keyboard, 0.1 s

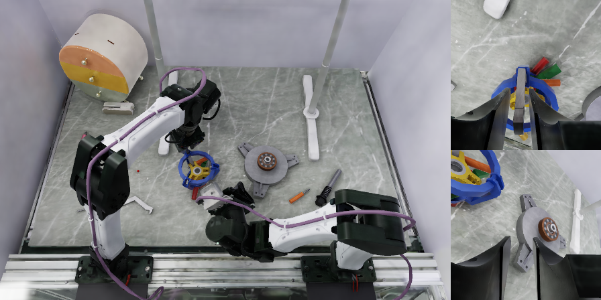R 56 838 372, -17 18 97, 72 -65 25, 27. L -85 820 494, -21 93 31, 86 3 50, 24. Camera 954, 3 86 51, 100 -4 0

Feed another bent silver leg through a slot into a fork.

L> r1 w1
